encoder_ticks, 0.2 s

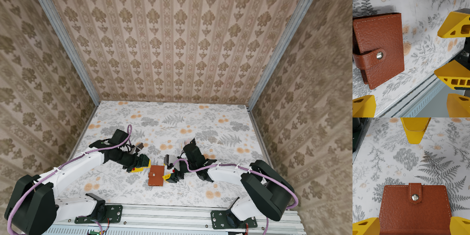R joints 40 85 32 15 -39 -27, 180 13 89, 0 88 -47, 100 1 1, 59. L joints -25 71 44 -44 43 -27, 181 111 117, -5 -72 -69, -2 -69 72, 60. Camera -116 -40 837, 65 1 -76, 3 -100 1
2506,3011,2409,2221,1605,1738,59,1764,2856,2544,1544,2539,1742,60

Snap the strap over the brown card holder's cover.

2495,2987,2412,2158,1616,1720,60,1767,2856,2548,1541,2520,1741,60
